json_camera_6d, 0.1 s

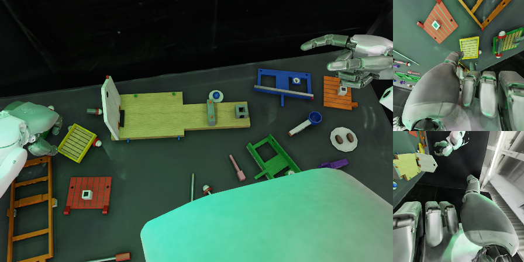R 246 -134 596, -96 27 2, 13 51 -85, 95, tips -61 -42 198, -63 -158 198, -25 -78 97, -5 -81 91, 14 -86 82. L -342 22 710, -16 41 90, -13 -91 40, 30, tips -48 75 196, -46 113 196, -27 76 99, -5 78 94, 13 84 84. Camera 799, 0 -42 -91
{"right": {"position": [0.246, -0.134, 0.596], "rotation": [0.239, 0.816, 0.526, 0.130, 0.510, -0.850], "gripper": 0.095, "thumb": [-0.061, -0.042, 0.198], "index": [-0.063, -0.158, 0.198], "middle": [-0.025, -0.078, 0.097], "ring": [-0.005, -0.081, 0.091], "little": [0.014, -0.086, 0.082]}, "left": {"position": [-0.342, 0.022, 0.710], "rotation": [-0.978, 0.050, -0.201, -0.127, -0.909, 0.397], "gripper": 0.030, "thumb": [-0.048, 0.075, 0.196], "index": [-0.046, 0.113, 0.196], "middle": [-0.027, 0.076, 0.099], "ring": [-0.005, 0.078, 0.094], "little": [0.013, 0.084, 0.084]}}

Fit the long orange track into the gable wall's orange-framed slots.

{"right": {"position": [0.246, -0.134, 0.596], "rotation": [0.239, 0.816, 0.526, 0.130, 0.510, -0.850], "gripper": 0.095, "thumb": [-0.061, -0.042, 0.198], "index": [-0.063, -0.158, 0.198], "middle": [-0.025, -0.078, 0.097], "ring": [-0.005, -0.081, 0.092], "little": [0.014, -0.086, 0.082]}, "left": {"position": [-0.343, 0.021, 0.710], "rotation": [-0.978, 0.052, -0.200, -0.130, -0.909, 0.396], "gripper": 0.032, "thumb": [-0.047, 0.075, 0.196], "index": [-0.046, 0.113, 0.196], "middle": [-0.027, 0.076, 0.099], "ring": [-0.005, 0.078, 0.094], "little": [0.013, 0.084, 0.084]}}
